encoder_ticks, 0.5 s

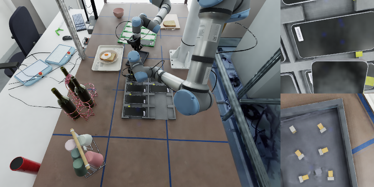R joints 30 -44 81 -86 109 7, 452 -43 54, 1 0 -100, 88 -47 1, 18. L joints -43 -102 -97 -129 -131 -149, 424 301 89, -5 -34 -94, 99 -16 1, 76. Camera 369 1127 995, 3 -58 -82, -100 -4 -1
2386,1552,2970,1072,3284,2132,18,1553,885,949,581,562,355,76

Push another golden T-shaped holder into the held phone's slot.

2383,1561,2943,1089,3285,2119,18,1561,856,965,565,599,241,36
